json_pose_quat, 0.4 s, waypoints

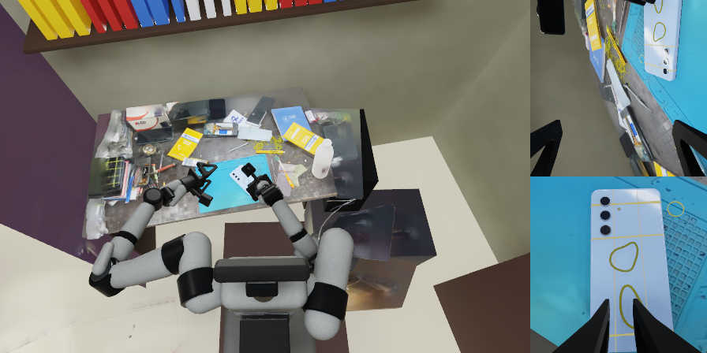R 454 52 43, 46 40 -79, 66 -75 0, 18. L 454 206 153, 59 -67 -45, -23 39 -89, 89. Camera -117 -20 1213, 47 2 -88, -1 -100 -2
{"right": {"position": [0.454, 0.052, 0.043], "rotation": [0.113, -0.886, -0.335, -0.301], "gripper": 0.018}, "left": {"position": [0.454, 0.206, 0.153], "rotation": [0.207, -0.264, 0.809, -0.483], "gripper": 0.089}}

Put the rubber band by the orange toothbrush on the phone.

{"right": {"position": [0.454, 0.035, 0.080], "rotation": [0.112, -0.884, -0.339, -0.303], "gripper": 0.040}, "left": {"position": [0.454, 0.205, 0.152], "rotation": [0.207, -0.263, 0.809, -0.483], "gripper": 0.090}}
